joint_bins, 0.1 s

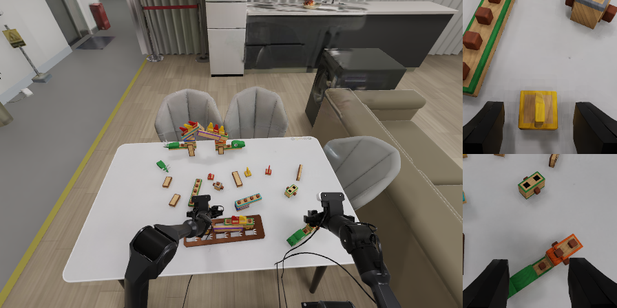R joints -3 55 -45 0 43 0, 270 -304 232, 67 -4 -74, -5 -100 0, 43. L joints -32 116 -57 -81 -22 55, 423 116 23, 70 0 -72, 0 -100 0, 52. Camera -68 23 907, 69 -3 -72, -5 -100 0

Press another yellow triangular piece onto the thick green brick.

128 128 128 128 128 128 138 128 130 127 130 128 126 164
